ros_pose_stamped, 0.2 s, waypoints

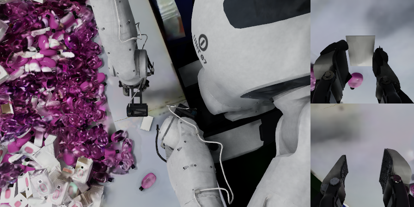R 286 -80 80, 0 1 -100, 95 -30 0, 46. L 220 155 66, 0 1 -100, -69 73 1, 30. Camera 305 202 952, -8 -23 -97, -95 32 0
right_pose: {position: {x: 0.2863, y: -0.0796, z: 0.0804}, orientation: {x: -0.807, y: -0.590, z: -0.003, w: 0.003}}
right_gripper: {position: 0.0457}
left_pose: {position: {x: 0.2202, y: 0.1553, z: 0.0663}, orientation: {x: -0.369, y: 0.929, z: 0.003, w: 0.000}}
left_gripper: {position: 0.0302}

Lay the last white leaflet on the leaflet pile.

right_pose: {position: {x: 0.2842, y: -0.1160, z: 0.0843}, orientation: {x: -0.789, y: -0.614, z: 0.001, w: 0.005}}
right_gripper: {position: 0.0469}
left_pose: {position: {x: 0.2385, y: 0.1231, z: 0.0645}, orientation: {x: -0.390, y: 0.921, z: -0.001, w: -0.001}}
left_gripper: {position: 0.0249}
